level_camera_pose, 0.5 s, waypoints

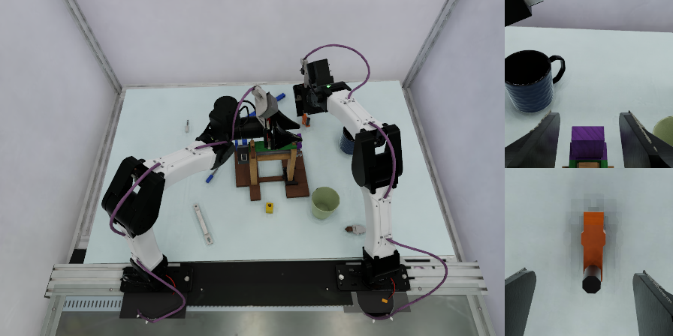R 167 868 732, -13 77 63, 98 1 20, 59. L 98 692 510, 100 -4 7, 7 0 -100, 36. Camera 961, -2 87 50, 100 3 0
R542717433487577563598501520059 L525673378600496507507500400036

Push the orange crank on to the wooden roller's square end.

R542722435487577563598501519060
